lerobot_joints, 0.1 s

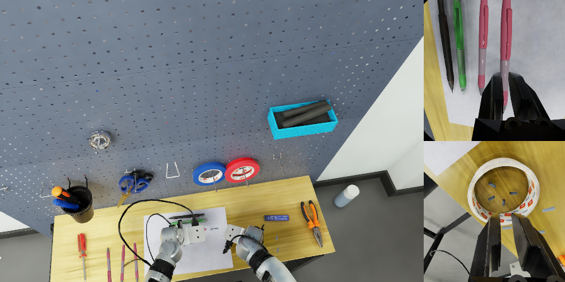R joints -50 -31 54 26 -12 60 51, 266 -186 44, 1 -10 -99, 89 -45 6, 13. L joints -45 0 -14 43 65 25 -62, 304 44 36, 16 -14 -98, -98 -14 -14, 9. Camera 73 -33 1132, 49 -3 -87, -5 -100 1
{"right_j1.pos": -49.9, "right_j2.pos": -30.6, "right_j3.pos": 53.7, "right_j4.pos": 25.9, "right_j5.pos": -11.6, "right_j6.pos": 59.7, "right_j7.pos": 51.4, "right_grip.pos": 16, "left_j1.pos": -45.4, "left_j2.pos": -0.1, "left_j3.pos": -14.4, "left_j4.pos": 43.3, "left_j5.pos": 65.4, "left_j6.pos": 25.0, "left_j7.pos": -61.7, "left_grip.pos": 11}

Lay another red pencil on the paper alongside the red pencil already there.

{"right_j1.pos": -49.9, "right_j2.pos": -30.6, "right_j3.pos": 53.7, "right_j4.pos": 25.9, "right_j5.pos": -11.6, "right_j6.pos": 59.7, "right_j7.pos": 51.4, "right_grip.pos": 18, "left_j1.pos": -46.1, "left_j2.pos": 0.7, "left_j3.pos": -15.2, "left_j4.pos": 43.8, "left_j5.pos": 64.5, "left_j6.pos": 20.2, "left_j7.pos": -61.7, "left_grip.pos": 0}
